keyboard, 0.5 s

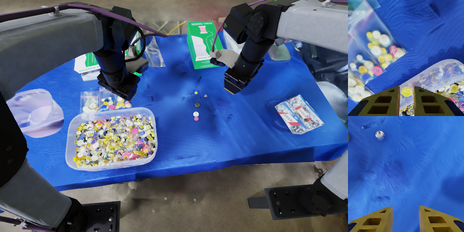R 210 465 342, 0 100 1, 65 -1 76, 21. L -125 458 297, 1 100 4, 87 1 -49, 9. Camera 552, 4 89 45, 100 -4 0

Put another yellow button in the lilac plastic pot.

R> a54 f28 w17 q3 L> a69 r5 s10 q3 x9
